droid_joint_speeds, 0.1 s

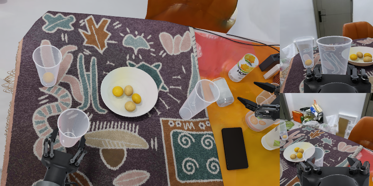R joints 10 0 -83 103 70 12 -12, 489 -321 231, 71 50 -50, 57 -82 1, 88. L joints 86 -66 -17 -96 -8 -10 0, 432 171 101, 93 -29 -24, -32 -95 -8, 64. Camera 153 212 865, 44 -28 -85, -12 -96 25

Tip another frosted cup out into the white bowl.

[0.00, 0.00, 0.00, 0.00, 0.00, 0.00, 0.00, 0.00, 0.00, -0.01, -0.02, 0.14, -0.17, -0.15, 0.14, 0.34]
